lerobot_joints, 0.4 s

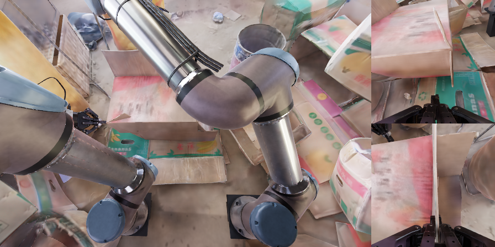R joints -48 -134 -32 -112 94 133, 624 155 480, -17 -5 -98, 99 -1 -17, 5. L joints -27 -101 -120 -85 59 -15, 389 420 276, 25 -67 -70, -96 -10 -25, 0. Camera 75 0 941, 43 2 -90, 2 -100 -2
{"right_j1.pos": -48.2, "right_j2.pos": -134.2, "right_j3.pos": -32.4, "right_j4.pos": -112.0, "right_j5.pos": 94.2, "right_j6.pos": 132.9, "right_grip.pos": 6, "left_j1.pos": -26.6, "left_j2.pos": -101.0, "left_j3.pos": -120.1, "left_j4.pos": -84.7, "left_j5.pos": 58.7, "left_j6.pos": -15.2, "left_grip.pos": 0}

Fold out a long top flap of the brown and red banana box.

{"right_j1.pos": -48.4, "right_j2.pos": -134.5, "right_j3.pos": -32.5, "right_j4.pos": -112.3, "right_j5.pos": 94.2, "right_j6.pos": 132.8, "right_grip.pos": 0, "left_j1.pos": -26.1, "left_j2.pos": -102.4, "left_j3.pos": -120.6, "left_j4.pos": -85.2, "left_j5.pos": 58.0, "left_j6.pos": -13.8, "left_grip.pos": 0}
